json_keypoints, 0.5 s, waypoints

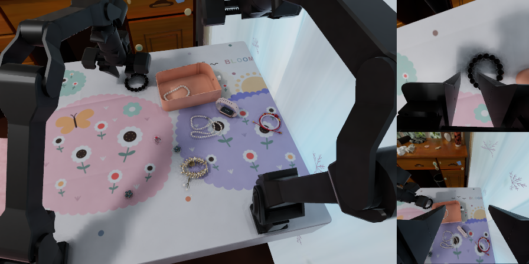R 358 -231 281, 75 0 -66, -1 -100 -1, 83. L 495 70 33, 21 0 -98, -26 -96 -5, 31. Camera -112 -52 563, 55 -11 -83, -19 -98 0
{"right": {"points": [267.8, -231.4, 360.3, 358.3, -180.0, 281.4, 357.8, -282.9, 280.9]}, "left": {"points": [469.8, 69.8, 150.7, 488.5, 45.2, 32.1, 501.6, 94.0, 34.8]}}

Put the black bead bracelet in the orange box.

{"right": {"points": [267.8, -231.6, 360.4, 358.4, -180.2, 281.6, 357.8, -283.2, 281.0]}, "left": {"points": [473.7, 69.0, 132.5, 490.6, 42.7, 13.8, 507.5, 91.0, 16.6]}}
